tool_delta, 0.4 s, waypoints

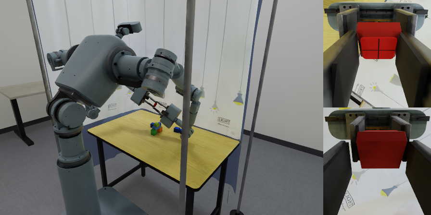R -36 473 1337, -75 -41 52, 54 -84 12, 45. L -59 459 1340, 76 40 -52, 53 -84 12, 30. Camera 686, 0 34 94, 100 0 0

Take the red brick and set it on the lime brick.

R500501488500500500499 L500501485501500500495
